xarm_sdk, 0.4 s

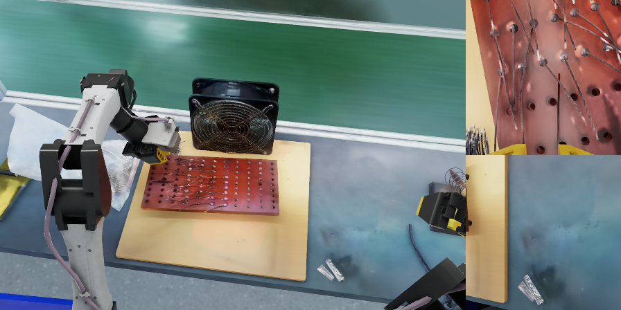R 279 -385 226, 47 46 -76, 0 -86 -52, 94. L 424 195 103, -1 -54 -84, -99 14 -8, 14. Camera -116 -44 968, 54 7 -84, 13 -99 0
right.set_servo_cartesian([279.0, -384.6, 226.0, -145.6, -23.5, -15.3])
right.set_gripper_position(850)
left.set_servo_cartesian([423.9, 195.0, 103.3, -174.6, -32.3, -101.1])
left.set_gripper_position(123)

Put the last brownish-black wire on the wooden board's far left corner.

right.set_servo_cartesian([279.2, -384.7, 226.0, -145.7, -23.6, -15.2])
left.set_servo_cartesian([416.9, 183.8, 74.8, -178.5, -33.1, -100.3])
left.set_gripper_position(109)
